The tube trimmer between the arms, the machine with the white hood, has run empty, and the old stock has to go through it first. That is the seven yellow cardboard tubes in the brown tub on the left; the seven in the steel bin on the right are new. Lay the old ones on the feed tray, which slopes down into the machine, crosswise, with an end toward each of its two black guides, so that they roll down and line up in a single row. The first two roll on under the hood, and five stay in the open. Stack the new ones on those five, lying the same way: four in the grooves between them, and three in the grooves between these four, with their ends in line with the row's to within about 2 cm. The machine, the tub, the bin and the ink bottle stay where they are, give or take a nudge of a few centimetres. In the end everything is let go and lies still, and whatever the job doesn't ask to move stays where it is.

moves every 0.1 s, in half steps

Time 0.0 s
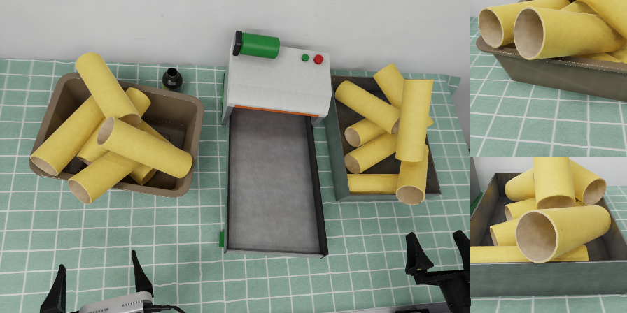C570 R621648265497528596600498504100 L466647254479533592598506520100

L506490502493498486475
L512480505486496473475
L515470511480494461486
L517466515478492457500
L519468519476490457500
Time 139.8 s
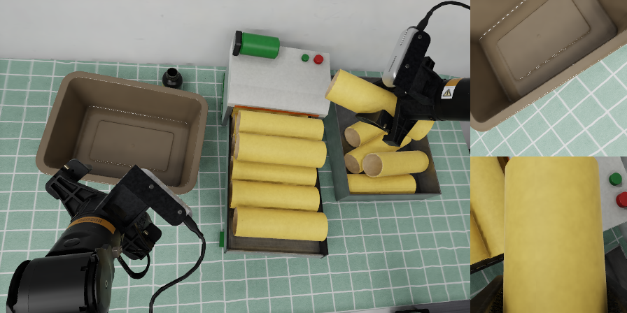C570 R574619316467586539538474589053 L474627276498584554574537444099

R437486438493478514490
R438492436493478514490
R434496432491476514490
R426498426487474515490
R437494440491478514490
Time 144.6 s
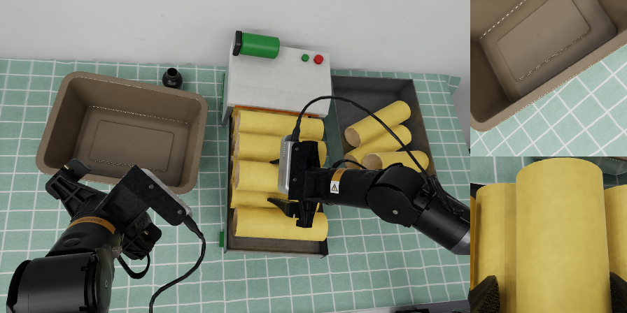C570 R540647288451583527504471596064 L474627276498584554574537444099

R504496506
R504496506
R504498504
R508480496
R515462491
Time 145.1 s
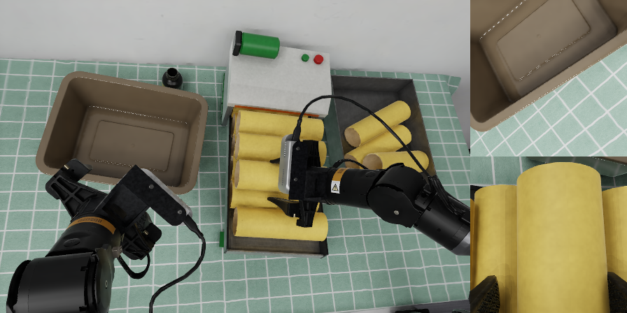C570 R540646288451582528504470595064 L474627276498584554574537444099

R525438479498504500500
R534422472492510502500
R540426474484522503507
R545438481476532505507
R551456489472540506500
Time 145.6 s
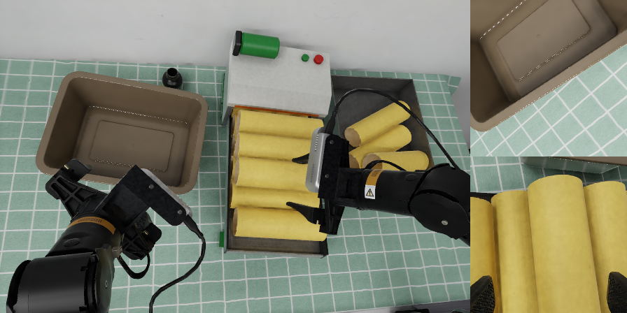C570 R546632284451583527515477596070 L474627276498584554574537444099

R554466493470542506500
R556474497470544506500
R558480499472544506500
R558486501472544506500
R558490503472544506500
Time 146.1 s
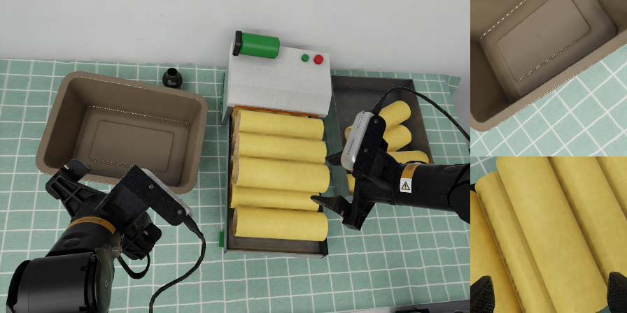C570 R557628284456586526544495590070 L474627276498584554574537444099

R558496503470544506500
R558498503469544508500
R556502503471544508500
R556504503471544508500
R554510503472546506500
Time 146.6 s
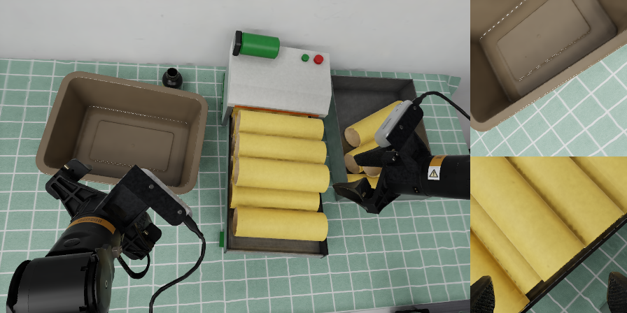C570 R568627287460588525569511572070 L474627276498584554574537444099

R554514503472546506500
R554516503472546506500
R554516503472546506500
R554518503472546506500
R554520503474546507500
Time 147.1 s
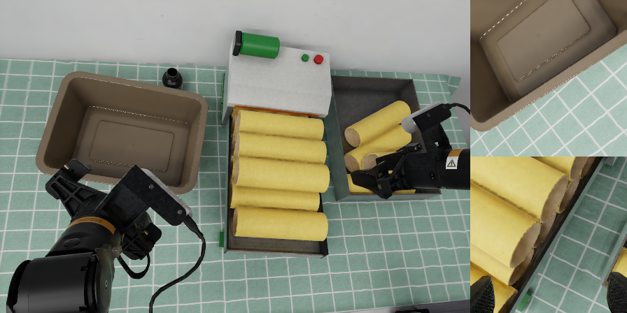C570 R579630290464590523587523544070 L474627276498584554574537444099

R552522505474546507500
R552522505474546507500
R550524507474546507500
R550528507474548507500
R550532507474548507500
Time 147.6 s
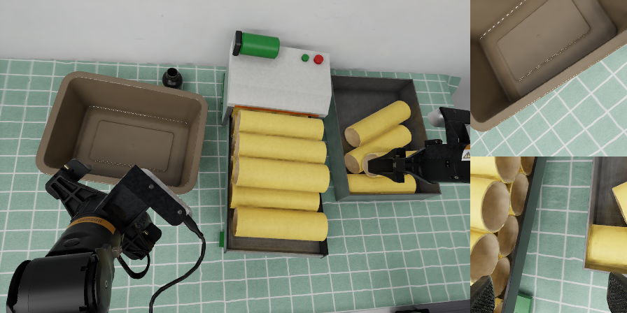C570 R589632293468592523595531510070 L474627276498584554574537444099

R548534507474548507500
R548534507474548505500
R548534509474548505500
R548536509474548505500
R552536509474548505500
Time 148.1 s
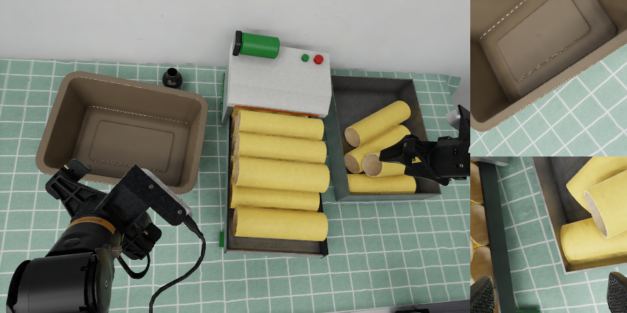C570 R598637296471593522591534475070 L474627276498584554574537444099

R552536509474548503500
R550536507474548503500
R550536509474548501500
R551534511476548501500
R551532513478548501500
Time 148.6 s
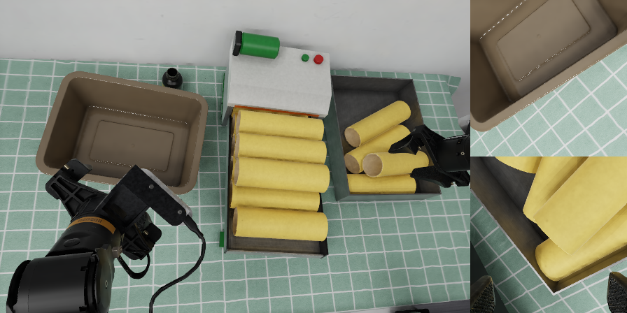C570 R607643300476595518576530442070 L474627276498584554574537444099

R551532513478548501500
R551532513478548499500
R551532513478550499500
R551532513480550499500
R551532513480550499500
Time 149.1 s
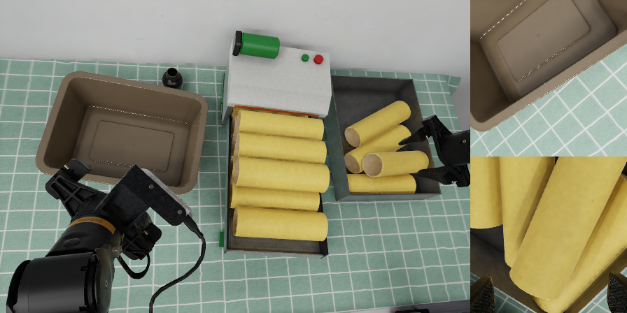C570 R616648304481597515552522418070 L474627276498584554574537444099

R549532513480550499500
R549532511482548499500
R536524506486534499500
R532522504488524499500
R528520506490516497500
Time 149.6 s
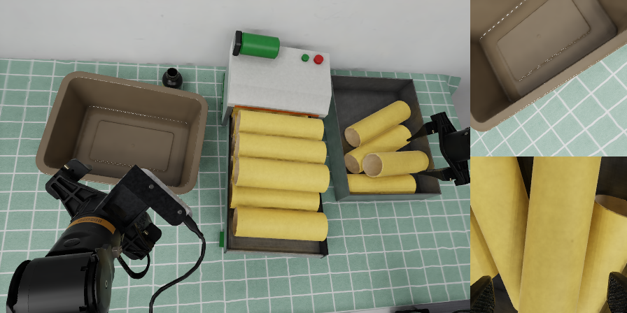C570 R623653307485598512529516406070 L474627276498584554574537444099

R528520506490514497500
R526518503492512498500
R524516501492510500500
R522514501494508500500
R522514503492508500500
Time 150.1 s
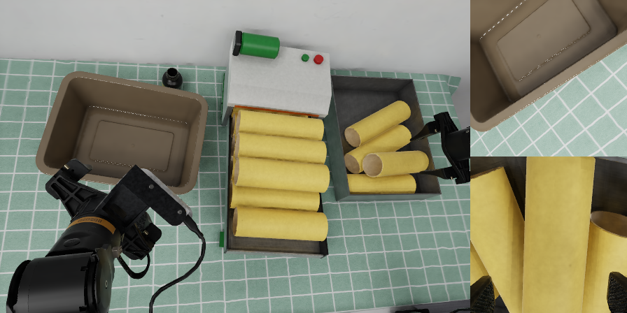C570 R627655308486599510524513404070 L474627276498584554574537444099

R522516503492510500500
R516512501494508500500
R512510499494504500500
R508508496
R508506496
R506506496
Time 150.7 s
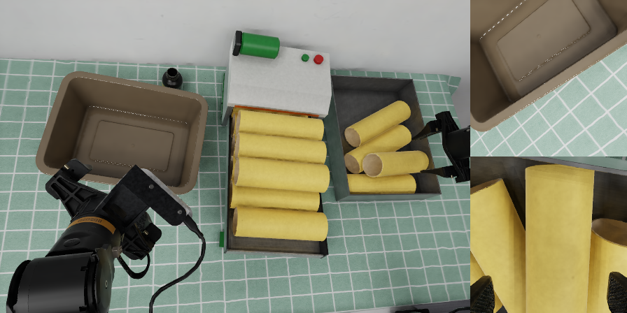C570 R628656309486599510521512403070 L474627276498584554574537444099

R506506496
R504506496
R504504494
R502502496
hold
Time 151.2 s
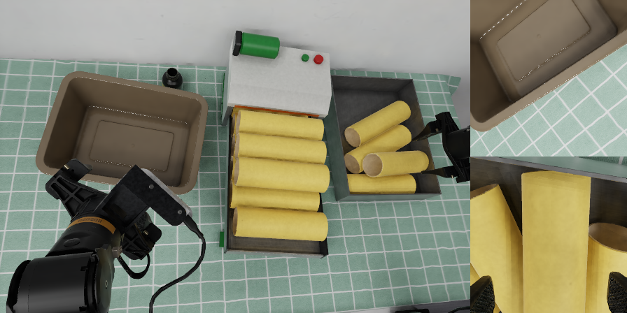C570 R629657308486599508520511403070 L474627276498584554574537444099

hold
hold
R514520501494500500500
R530542504488500499500
R528556502486500499500
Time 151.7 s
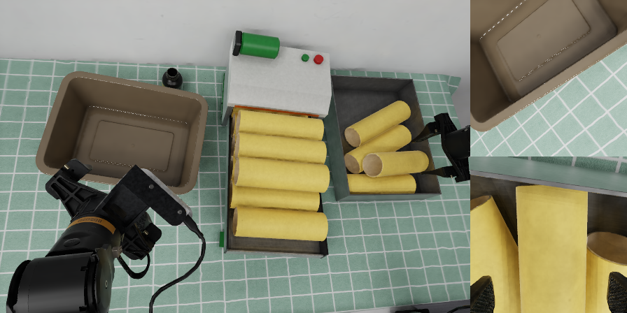C570 R631661309487599504519506402070 L474627276498584554574537444099

R518558501488498499500
R504548500492498500500
R498542502
R496536504
R496534504
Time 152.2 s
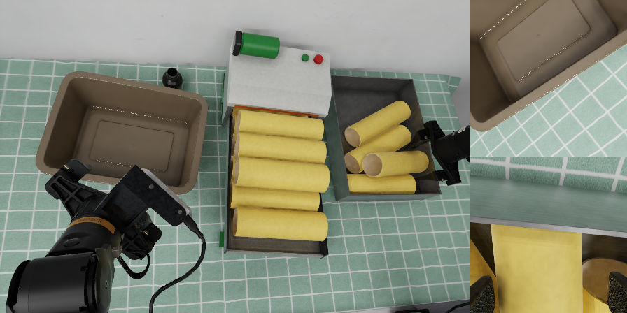C570 R633670308486599497518500402070 L474627276498584554574537444099

R494530504
R494526502
R494522502
R492520500
R492518500
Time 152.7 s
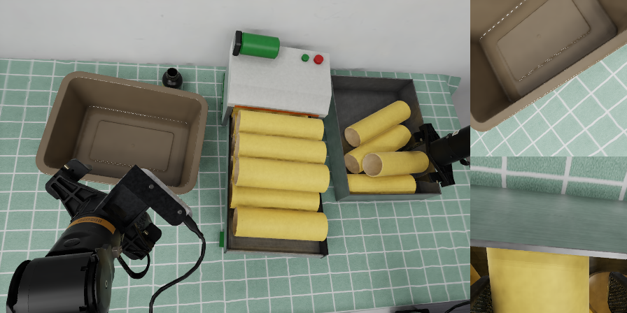C570 R633673308487599498518500402070 L474627276498584554574537444099

R492516500
R492512502500496500472
R492510502500496500472
R492508498498496502484
R493508490496496502489
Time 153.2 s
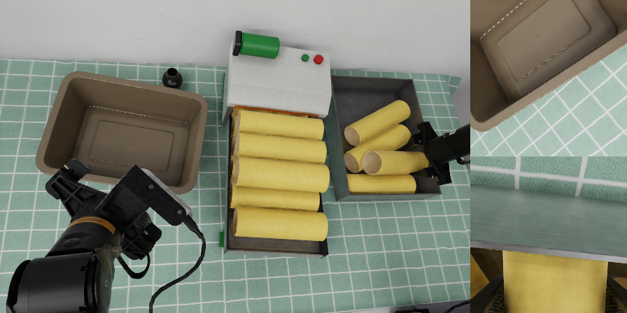C570 R633674310488599500518503402054 L474627276498584554574537444099

R493508490496496502489
R493508490496498502489
R495486490498496502490
R494466492
R487440487504486500490
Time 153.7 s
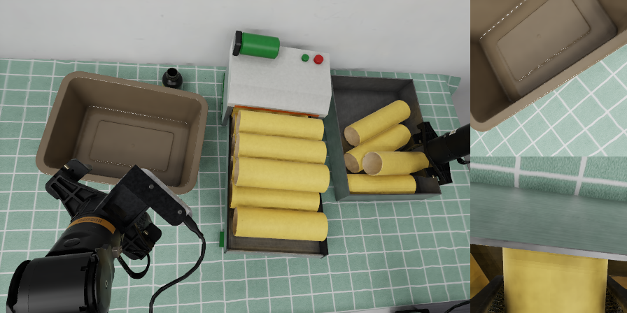C570 R633673309487599500520502402054 L474627276498584554574537444099

R477414485510474501490
R469408484516462501490
R463416490520456501490
R456426491522452499490
R451434487522452499490
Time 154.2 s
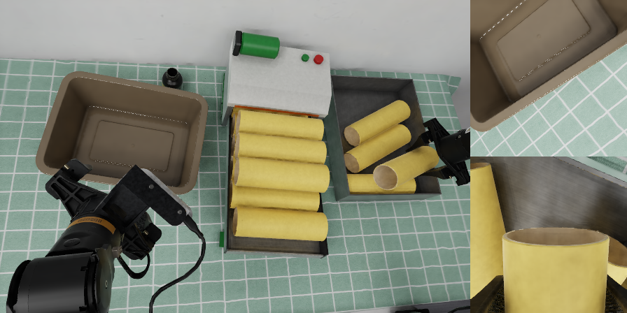C570 R627659305487599503545509411054 L474627276498584554574537444099

R445438487524452501490
R445440487524452501490
R441440487524452501490
R441442487524452499490
R439444486524452499490
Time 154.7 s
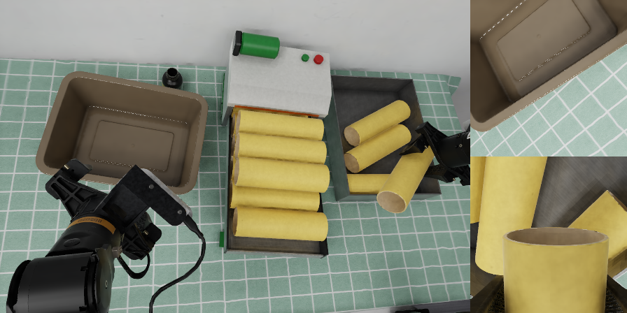C570 R616650301485598510572518433054 L474627276498584554574537444099

R437446484524452499490
R435446484524452499490
R435448484524452499490
R435450484524452499490
R435450482524452499490
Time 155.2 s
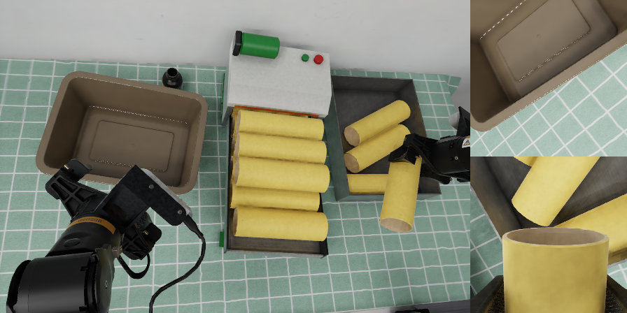C570 R604642297483597516591522464054 L474627276498584554574537444099

R433452482524452499490
R431452482522452499490
R431454480522452497490
R433452482522452497490
R433450484526452497490
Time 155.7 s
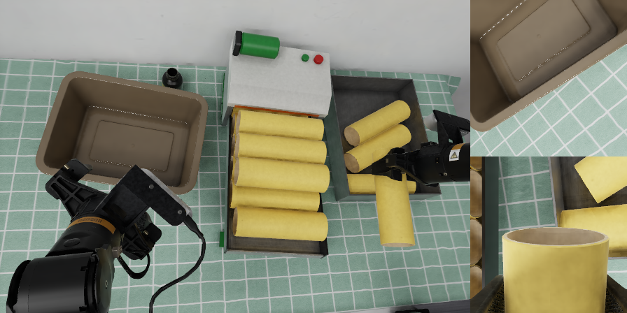C570 R591637291479596517598522499054 L474627276498584554574537444099

R433448486526452495490
R433448486528452496490
R433448488528452496490
R433450488528452496490
R431450488528452496490
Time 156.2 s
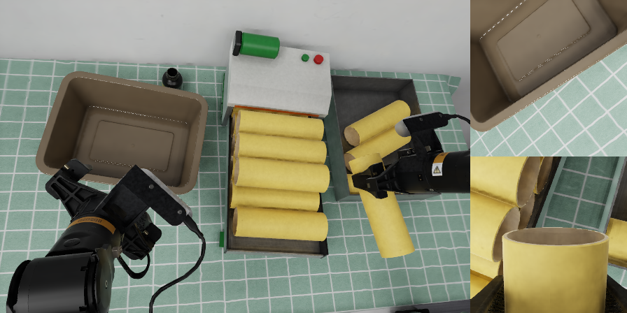C570 R578632287477595521593515534054 L474627276498584554574537444099

R431452488528452496490
R429454488526452495490
R429458488526454495490
R429464488524454493490
R427470488524454493490
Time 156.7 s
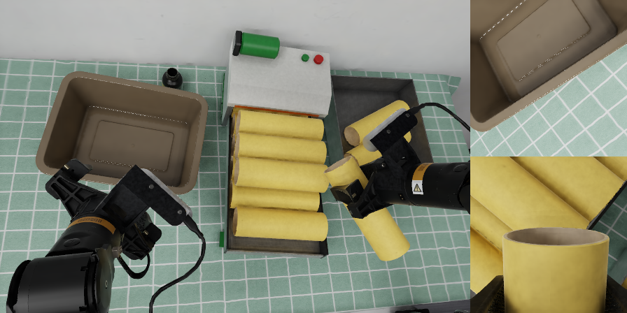C570 R565627282474593525576504564054 L474627276498584554574537444099

R427472488524452493490
R425474488524454493490
R425474488524454493490
R422476490525454491490
R422480490525454491490
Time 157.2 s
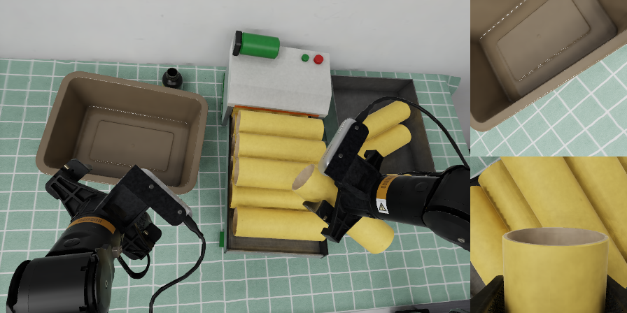C570 R550626278474593527551490585054 L474627276498584554574537444099

R425486488525454491490
R427492488523454489490
R428500490521454489490
R434504494519460489490
R450504497514468493490
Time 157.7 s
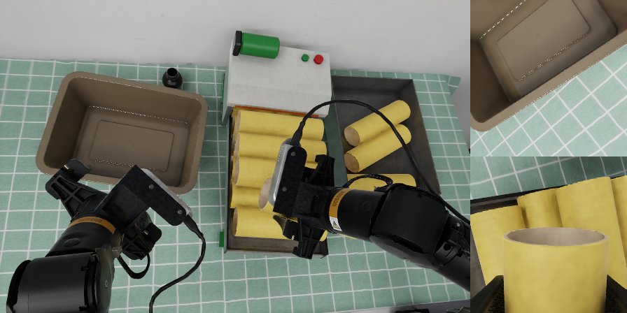C570 R538630275476593528521476595054 L474627276498584554574537444099

R464506502510478495490
R474506505508486496490
R480506507506490498490
R482502505504492500490
R482498505504492502490
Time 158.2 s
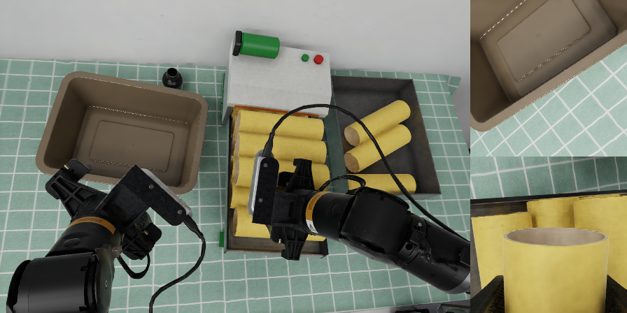C570 R535635275480594527510474596054 L474627276498584554574537444099

R482496505504494502490
R482496505504494502490
R482498505504494502490
R486494505504494504490
R488488503506496506490
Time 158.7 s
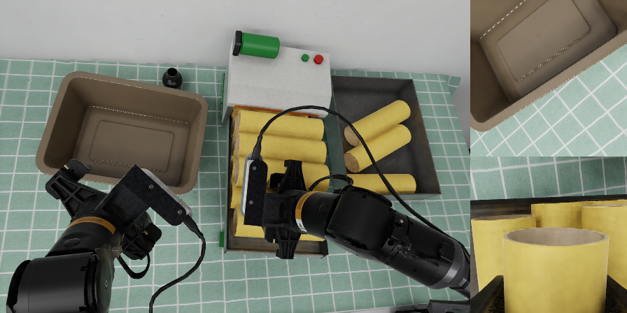C570 R534638275482595526507475597054 L474627276498584554574537444099

R488482503506498506490
R488482503506498508490
R488482503506500508490
R488482505506500508490
R490484505504500508490
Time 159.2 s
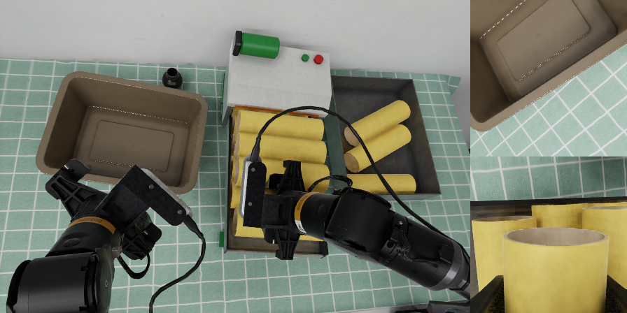C570 R533638275482595527506474596054 L474627276498584554574537444099

R492484504504500506490
R494486504
R496488502
R498492502
R500494500
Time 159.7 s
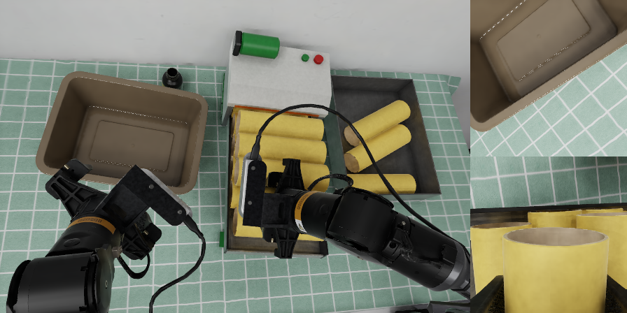C570 R532637276480594528506473596054 L474627276498584554574537444099

hold
hold
hold
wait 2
R496514502502498496490
R494528506505496490490
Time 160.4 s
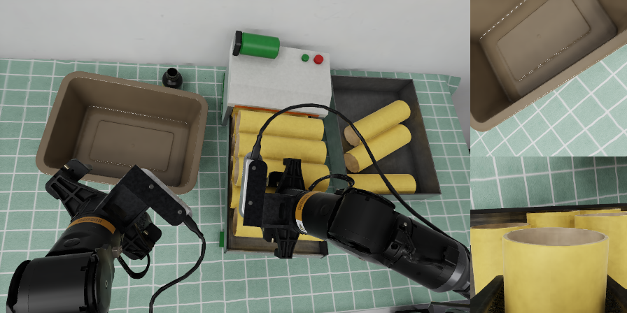C570 R532636276479594529506472596054 L474627276498584554574537444099

R494536506505496488490
R496544506503496486490
R498542506501498490490
R500538504498498494490
R502534502
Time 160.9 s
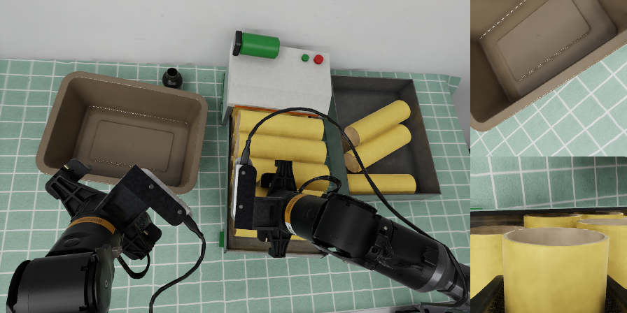C570 R531640277482593531503469595054 L474627276498584554574537444099

R502534502
R504530500498500494514
R504526500498500494510
R504524500498500494506
R504524500496500494500
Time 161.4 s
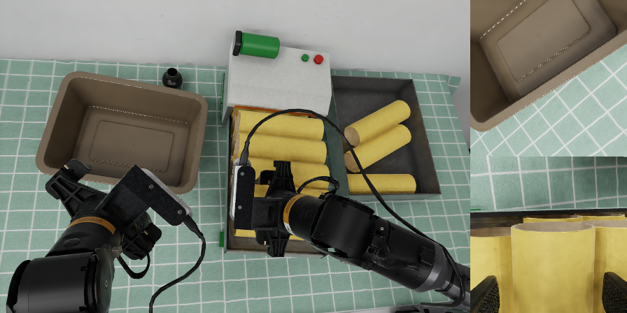C570 R531641277482593532502468595064 L474627276498584554574537444099

R504524500496500496500
R504524500496500496500
R504502492500500500500
R505476486504500506500
R509440478507504516500
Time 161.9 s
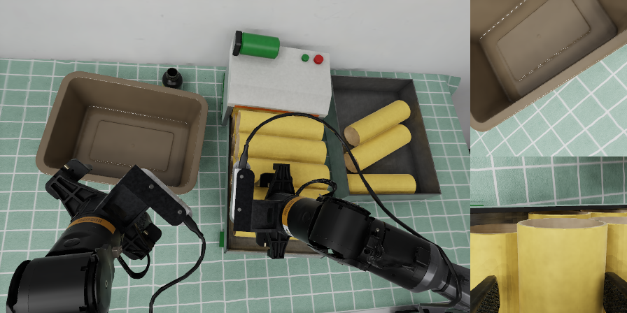C570 R532642276483593531502469595064 L474627276498584554574537444099

R512406473513508525500
R519396479510522529500
R525404485506534528500
R538422496503542526500
R550434503501546524500
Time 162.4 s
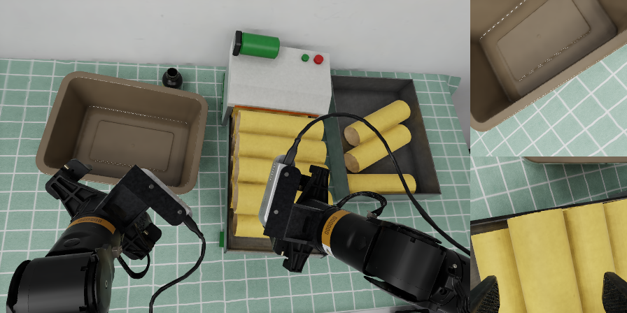C570 R535625273472587541525466590064 L474627276498584554574537444099

R561448514499548522500
R571460522497548520500
R576476530497548516500
R580486539497550514500
R580496543495552512500
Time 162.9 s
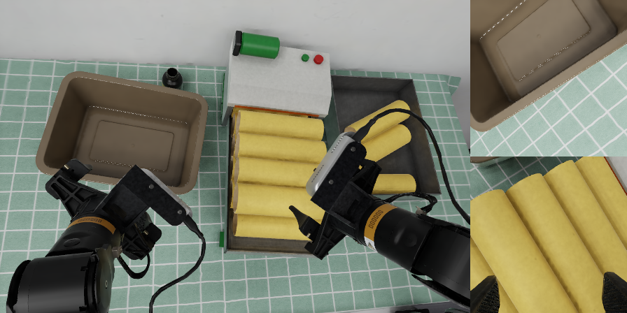C570 R546620278475584548557472578064 L474627276498584554574537444099

R578502543495552510500
R578506545495554510500
R576510544496554508500
R576514544496554508500
R576516544498552506500
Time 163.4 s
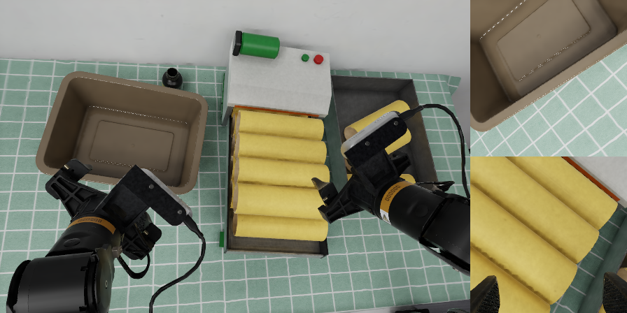C570 R559622287488584552582479553064 L474627276498584554574537444099

R574520544498552506500
R572522544498552506500
R570526544498554504500
R569532546496554504500
R569536546496554502500
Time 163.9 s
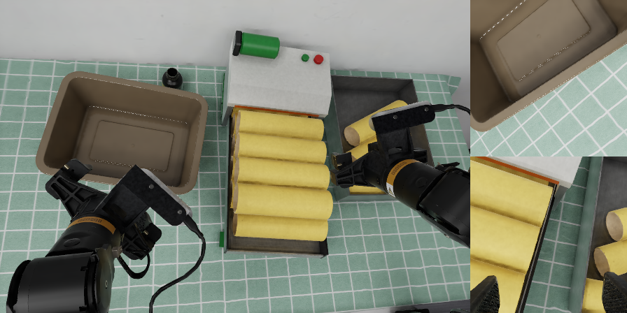C570 R571627297502584554596484522064 L474627276498584554574537444099

R570536544496554502500
R568538544498554502500
R568538544500554502500
R568538544500554502500
R568538544502554502500
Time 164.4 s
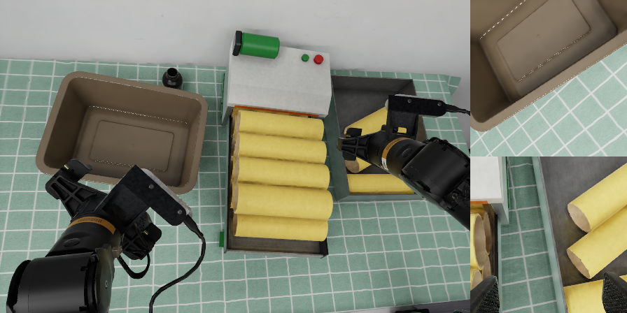C570 R582635306518585550598488486064 L474627276498584554574537444099

R565536546504552502500
R563534546506552502500
R561532548508552502500
R561534548508554502500
R561534550510552503500
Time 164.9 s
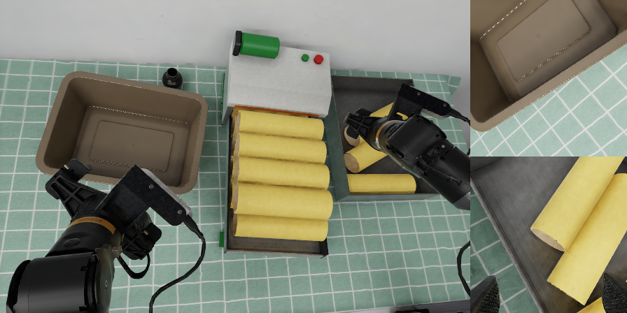C570 R593643316532584544588491453064 L474627276498584554574537444099

R561534550512552503500
R561536548512552503500
R561536548514552503500
R560536545514550503500
R556534541514546501500
